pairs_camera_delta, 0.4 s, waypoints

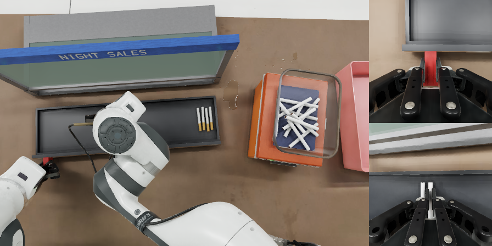R -229 -18 847, -30 -12 95, 95 -3 30, 7. L -400 122 816, -5 -19 98, 100 -8 3, 18. Camera 877, 2 -15 -99

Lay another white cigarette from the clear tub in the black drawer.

R: position x=+2 y=+1 z=-1 rotation rx=-0.3 ry=+0.2 rz=-1.1 grip=-7 | L: position x=+0 y=-1 z=+0 rotation rx=+0.3 ry=-0.1 rz=+0.4 grip=-18
